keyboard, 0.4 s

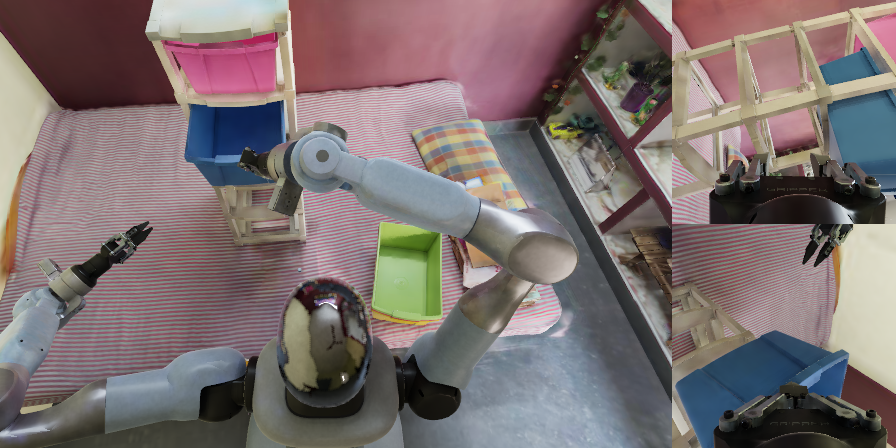R -195 629 528, -62 61 50, -73 -67 -9, 0. L -482 859 502, 64 0 77, 20 -97 -16, 43. Camera 1313, 2 86 52, 100 -2 0

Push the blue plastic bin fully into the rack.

R> d1 f2 w1
